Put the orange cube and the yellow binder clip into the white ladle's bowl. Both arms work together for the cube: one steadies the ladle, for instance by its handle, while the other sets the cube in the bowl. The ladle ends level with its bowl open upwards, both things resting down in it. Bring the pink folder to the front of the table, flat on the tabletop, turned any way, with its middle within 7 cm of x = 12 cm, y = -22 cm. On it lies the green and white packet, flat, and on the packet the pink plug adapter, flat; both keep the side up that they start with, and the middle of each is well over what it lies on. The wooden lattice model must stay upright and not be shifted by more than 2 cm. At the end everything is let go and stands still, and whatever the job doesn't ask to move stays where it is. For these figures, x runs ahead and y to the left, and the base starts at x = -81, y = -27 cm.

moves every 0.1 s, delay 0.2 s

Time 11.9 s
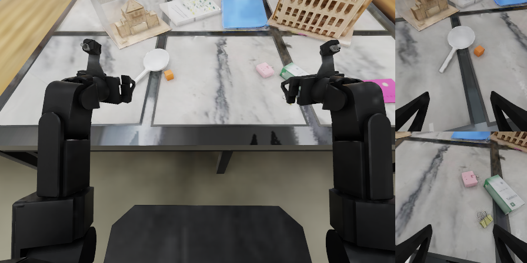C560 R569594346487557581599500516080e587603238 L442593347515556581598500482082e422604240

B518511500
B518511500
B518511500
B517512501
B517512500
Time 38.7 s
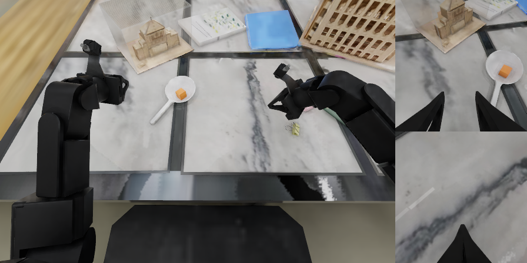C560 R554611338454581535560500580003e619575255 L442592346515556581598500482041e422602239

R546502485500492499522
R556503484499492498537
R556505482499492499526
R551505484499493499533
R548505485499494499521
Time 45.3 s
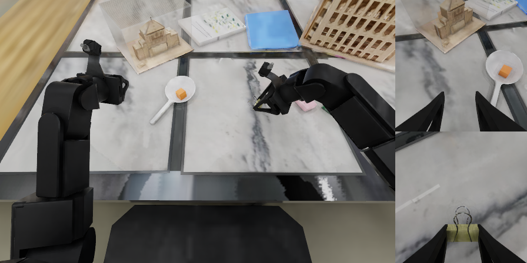C560 R539611343449581528549501587038e608577267 L442592346515556581598500482041e422602239

R439495528501505501500
R440497527500505500500
R440498528500506500500
R439498528500506500500
R440499527500506500500
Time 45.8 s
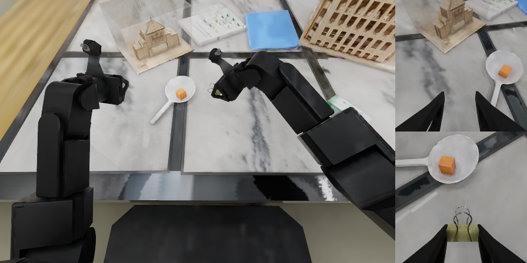C560 R506609355452581534557500582038e582582282 L442592346515556581598500482041e422602239

R446499525499505500500
R452500523499505499500
R469501520499505498500
R479502513499503499500
R494502509
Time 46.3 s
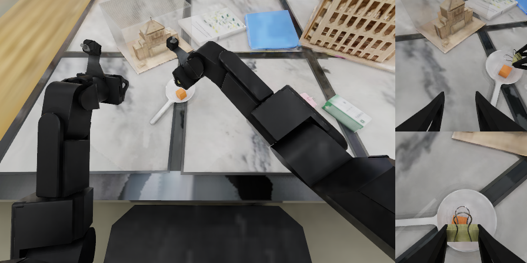C560 R479608366454580538564500577038e559578292 L442592346515556581598500482041e422602239

R503502506
R506500505
R506498505
R506498505
R506498505
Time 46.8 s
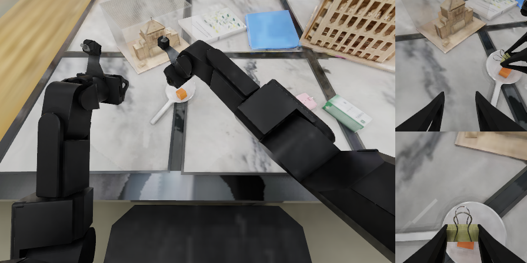C560 R476610367455581538565500576038e554576294 L442592346515556581598500482041e422602239

R504497505
R503497504
R503499502
R502500501
hold
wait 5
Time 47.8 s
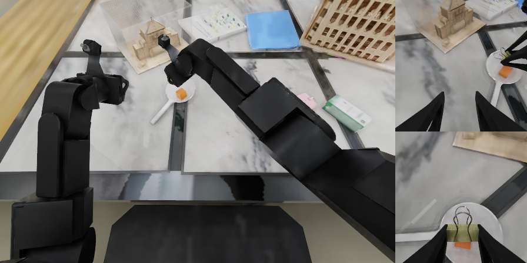C560 R477609368455581539565500576038e554575295 L442592346515556581598500482041e422602239

hold
R497508504
R494517509
R493524509
R489524506
R490519500
R495516497
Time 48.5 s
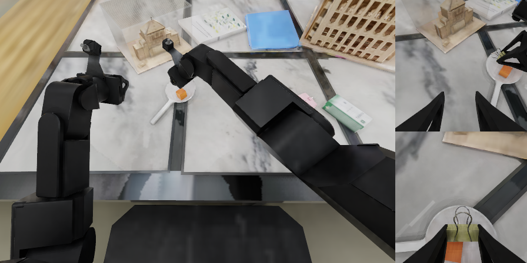C560 R477617373455580540566499575038e552573296 L442592346515556581598500482041e422602239

R498513496e499495503
R497514494e499496502
R498507496
R502502500
hold
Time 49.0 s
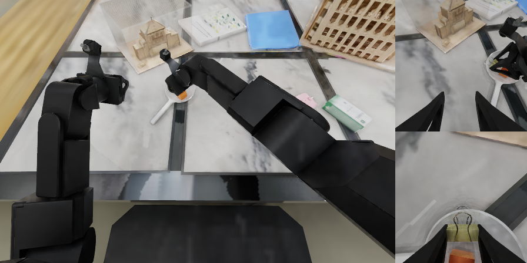C560 R475623371455581539565500576038e550572297 L442592346515556581598500482041e422602239

hold
hold
R499499500499500500515
R499499500499500500515
R499498500500500500511
R498498500
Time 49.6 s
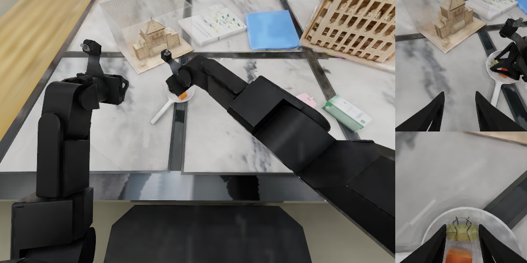C560 R476624372456581539565500576050e550572297 L442592346515556581598500482041e422602239

R497498499
R498499499
hold
R501488498
R503476497
R510462494
R521459491501501502500
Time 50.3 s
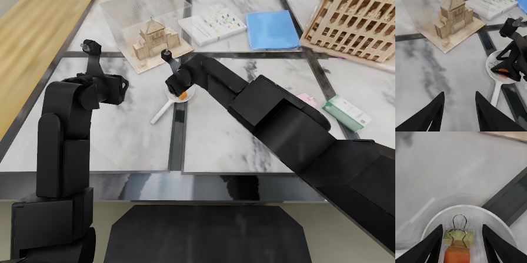C560 R476620371457582538565499576052e554573297 L442592346515556581598500482041e422602239

R542471489503502503505
R555491481502502504505
R568505477501503503507
R571504479501504502505
R568498479502503503507
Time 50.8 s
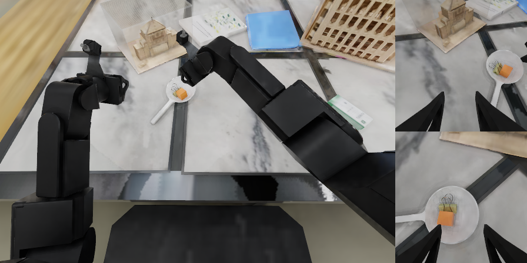C560 R498608366457580542568498573057e572577290 L442592346515556581598500482041e422602239

R566495480503502503505
R568499479502503502507
R570501479502504501505
R569500478502503501507
R569500478501503502505
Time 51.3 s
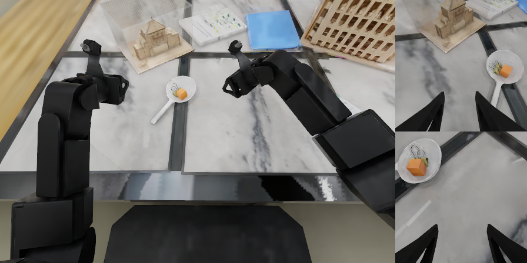C560 R532608358457577547572498570066e599580273 L442592346515556581598500482041e422602239

R571501480501504501507
R571502480501504501505
R571502479501504501507
R572503479501504500505
R573504479500504500507
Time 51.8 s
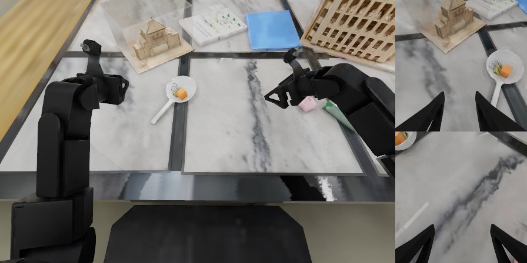C560 R565607349456573551575499566075e620573255 L442592346515556581598500482041e422602239

R574505479499505500505e526477465
R577507479499506500507e523477468
R576506480499506502505
R578507480499506500507
R580505481499506500505
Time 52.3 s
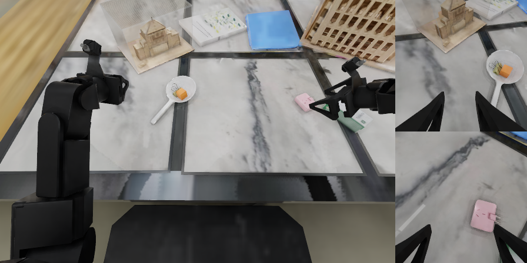C560 R597606339455570555577499564084e633562240 L442592346515556581598500482041e422602239

R573506480498506500507
R570507482498507500505
R552507484499505500500
R540507488498505499500
R521504493
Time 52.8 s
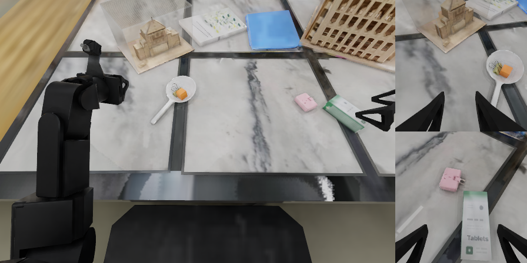C560 R628606332457568559580499559091e639552234 L442592346515556581598500482041e422602239

R510502496
R505502497
R503501497
R504501498
R503501498
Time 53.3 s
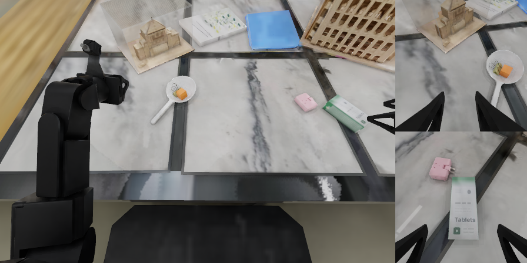C560 R632607331458569559581500558091e640550233 L442592346515556581598500482041e422602239

R503500498
R502499499
R501498500
R500499500
hold
R498509502
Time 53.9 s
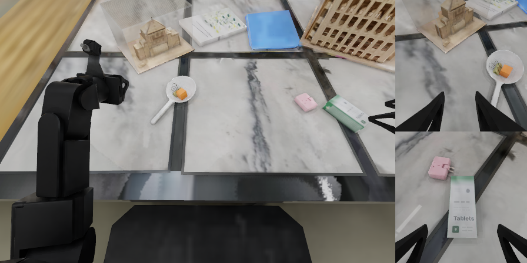C560 R633607331458569559582500558091e640551234 L442592346515556581598500482041e422602239

R497518505501501501500
R494524507
R489525509500501503500
R490519510
R492516509
R491515509
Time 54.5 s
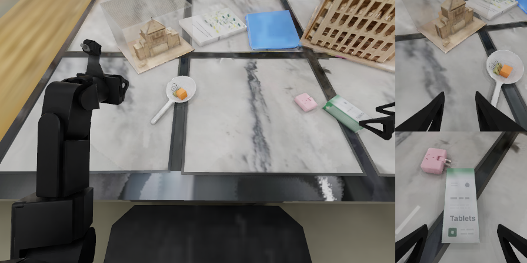C560 R632616333459568560583499556091e637555236 L442592346515556581598500482041e422602239

R490515510
R490514510
R491513509
R492508506500499501495
R494504503500499501495
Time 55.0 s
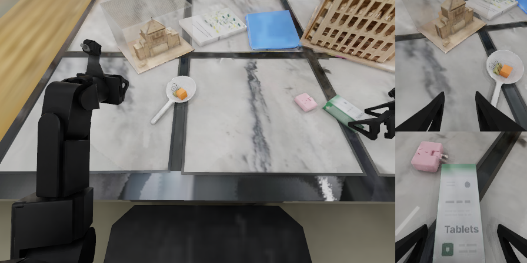C560 R631623336460568561583499556091e635559241 L442592346515556581598500482041e422602239

R495501502500500500490
R495500503500500500490
R494501502500499501490
R494500502500499501490
R495500502500499500490
